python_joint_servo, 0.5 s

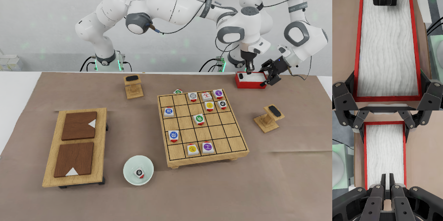R joints 52 49 31 -65 -23 125 -7, 229 392 93, 1 31 -95, 100 -1 0, 8. L joints 10 -35 30 -169 -11 118 133, 224 472 28, 0 -55 -84, -100 1 0, 81. Camera 1052 -54 873, -59 1 -81, 0 100 2
right.servo_j([0.916, 0.851, 0.542, -1.127, -0.395, 2.187, -0.114])
right.gripper.move(0.008)
left.servo_j([0.166, -0.605, 0.523, -2.954, -0.199, 2.054, 2.318])
left.gripper.move(0.081)

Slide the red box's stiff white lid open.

right.servo_j([0.904, 0.863, 0.541, -1.171, -0.402, 2.234, -0.129])
left.servo_j([0.166, -0.605, 0.522, -2.951, -0.199, 2.055, 2.318])
left.gripper.move(0.041)
